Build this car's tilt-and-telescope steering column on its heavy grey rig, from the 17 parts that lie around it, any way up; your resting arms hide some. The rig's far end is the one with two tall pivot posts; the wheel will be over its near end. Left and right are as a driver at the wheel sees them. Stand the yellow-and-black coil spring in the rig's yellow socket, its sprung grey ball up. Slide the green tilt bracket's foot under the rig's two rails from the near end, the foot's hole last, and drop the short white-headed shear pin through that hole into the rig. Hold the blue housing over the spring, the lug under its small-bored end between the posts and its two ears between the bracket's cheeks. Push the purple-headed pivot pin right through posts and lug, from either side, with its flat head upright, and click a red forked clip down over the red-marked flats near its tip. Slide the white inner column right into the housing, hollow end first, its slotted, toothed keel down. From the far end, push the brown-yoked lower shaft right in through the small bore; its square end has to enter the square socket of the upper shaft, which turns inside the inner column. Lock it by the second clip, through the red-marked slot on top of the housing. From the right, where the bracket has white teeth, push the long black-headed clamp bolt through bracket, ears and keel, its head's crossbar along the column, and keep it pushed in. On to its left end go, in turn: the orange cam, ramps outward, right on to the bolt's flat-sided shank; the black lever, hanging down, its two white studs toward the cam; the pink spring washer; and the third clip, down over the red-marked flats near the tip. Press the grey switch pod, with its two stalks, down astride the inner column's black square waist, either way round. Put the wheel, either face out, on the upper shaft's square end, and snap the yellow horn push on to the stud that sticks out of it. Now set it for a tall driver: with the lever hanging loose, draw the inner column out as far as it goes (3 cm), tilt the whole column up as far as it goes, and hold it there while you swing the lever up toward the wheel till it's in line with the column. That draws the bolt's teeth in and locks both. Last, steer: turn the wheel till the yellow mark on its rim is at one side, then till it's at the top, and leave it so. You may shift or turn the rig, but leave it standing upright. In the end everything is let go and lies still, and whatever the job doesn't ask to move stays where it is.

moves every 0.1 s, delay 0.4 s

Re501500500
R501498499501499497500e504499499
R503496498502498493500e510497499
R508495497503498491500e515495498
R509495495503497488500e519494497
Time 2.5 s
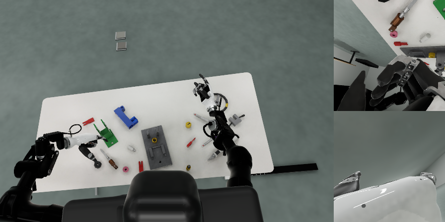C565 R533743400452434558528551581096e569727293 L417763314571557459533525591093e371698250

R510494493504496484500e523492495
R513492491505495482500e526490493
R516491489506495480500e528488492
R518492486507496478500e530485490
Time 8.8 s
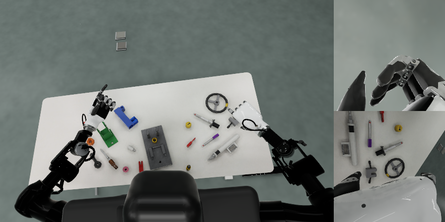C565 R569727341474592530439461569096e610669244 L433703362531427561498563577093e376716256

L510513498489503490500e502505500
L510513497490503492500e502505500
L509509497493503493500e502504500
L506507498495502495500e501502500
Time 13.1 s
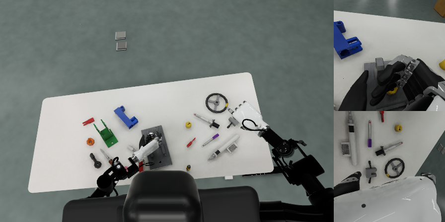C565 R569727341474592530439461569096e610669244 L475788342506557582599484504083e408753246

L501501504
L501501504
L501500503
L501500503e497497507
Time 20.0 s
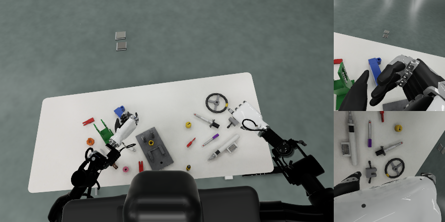C565 R569727341475592530439461569096e610669244 L444749356486557581595484528084e393744249

L502501500
hold
hold
hold
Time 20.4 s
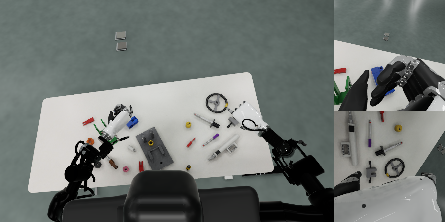C565 R569727341475592530439461569096e610669244 L440742360486556582595484528084e393742252

R496508499498501502500e501503503
R486528495493502507500e504512511
R469555486486502512500e507524522
R452573476479502515500e506534532
R438583461474500515500e503541539
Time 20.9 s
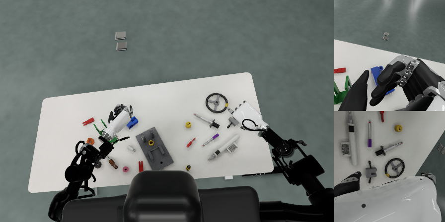C565 R569727341474592530440461570096e611671245 L441743360486556581595484528084e393742252

R430583447472498513500e497543542
R430574436472495509500e491541542
R439560433475493505500e487536537
R453542441480493502500e487528529
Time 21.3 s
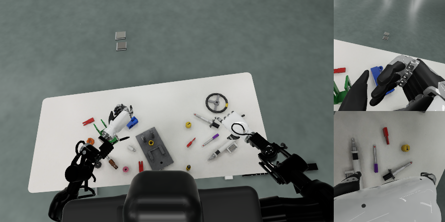C565 R553756332458590506450471582096e612682255 L441743360486556581595484528084e393743252

R472524461488495501500e490517518
R488508484495498501500e496507508
R497501497
hold
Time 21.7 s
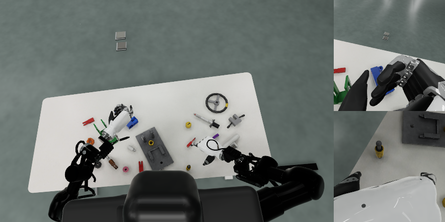C565 R529781307451583472446497584096e609695268 L441743360486556581595484528084e393743252

hold
hold
R494507496500500500460
R490514493500501500460
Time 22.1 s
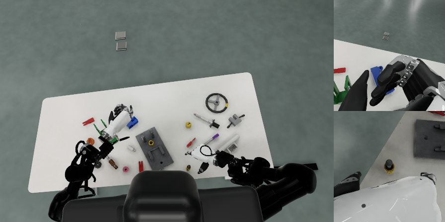C565 R527783303451581467445500583096e607698272 L441743360486556581595484528084e393743252

R491516491499501500479
R492514492
R494511494
R495509495
R498506497500500500478
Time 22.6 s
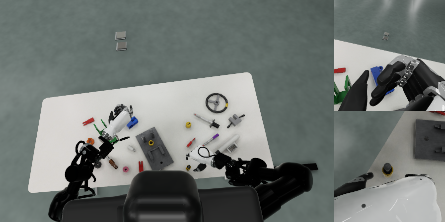C565 R524787301451581468445500584052e606702274 L441743360486556581595484528084e393743252

R499504498500500500478
R501502498500500500469
R501501498500500500477
R501501499500500500486
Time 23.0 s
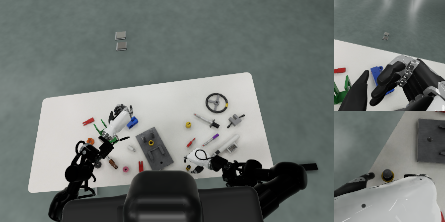C565 R521790300451581468445500584034e605705275 L441743360486556581595484528084e393743252

R501501499500500500486
R501501499500500500486
hold
hold
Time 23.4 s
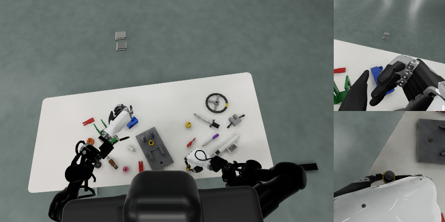C565 R521791300451581468445500584018e605705275 L441743360486556581595484528084e393743252

R501487499
R500474500
R490462510
R481459517
R474458520
R472460521
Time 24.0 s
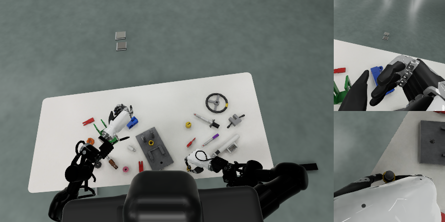C565 R522786299451581467445501584018e605703275 L441743360486556581595484528084e393743252

R481476513
R491490505
R498498500
R498498501
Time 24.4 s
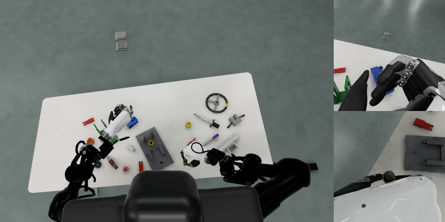C565 R514771306451581467446502584018e604698277 L441743360486556581595484528084e393743252

R498498501
R498498501
R499499501
R499499500
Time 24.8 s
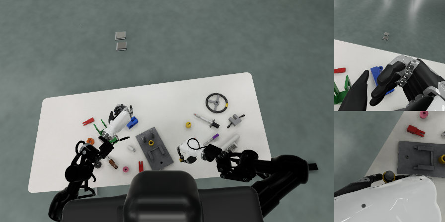C565 R512769307451581468445500584018e602698280 L441743360486556581595484528084e393743252

hold
R497501504e497502503
R491505512e491506510
R483509523500502500490e483512519
R473512530501502501490e474517526
R463514535501502501490e465519530
R456514535501503500490e457520531
R450513532501503500490e452519528
R447510527500502501490e450516524
